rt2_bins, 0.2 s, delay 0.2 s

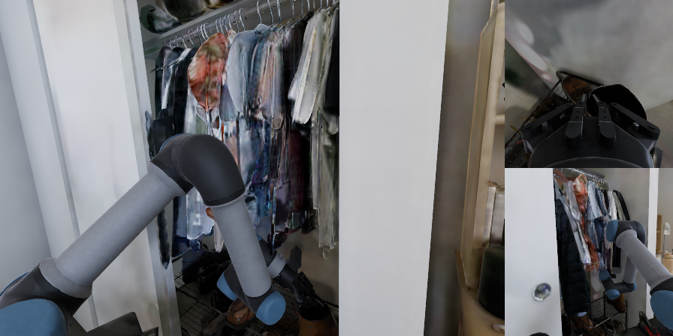R 614 -205 -61, 30 -68 -67, -92 -40 -1, 13. Camera -26 -464 496, 79 59 -18, 59 -81 -6

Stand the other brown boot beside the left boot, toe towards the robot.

0 124 136 128 128 128 150 254
